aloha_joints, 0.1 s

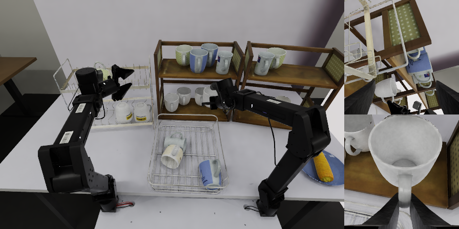R joints 26 88 70 -22 14 12, 410 -141 156, 76 13 -64, 16 -99 -2, 13. L joints 11 64 57 2 49 -66, 352 237 325, 78 -63 -5, -17 -29 94, 75. Camera -322 50 704, 76 2 -65, 2 -100 0
[0.184, 1.125, 1.000, 0.032, 0.858, -1.154, 0.85, 0.459, 1.541, 1.221, -0.393, 0.236, 0.207, 0.15]

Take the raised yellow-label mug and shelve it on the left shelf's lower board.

[0.197, 1.155, 1.075, 0.069, 0.661, -0.848, 0.85, 0.445, 1.564, 1.201, -0.389, 0.373, 0.326, 0.00]
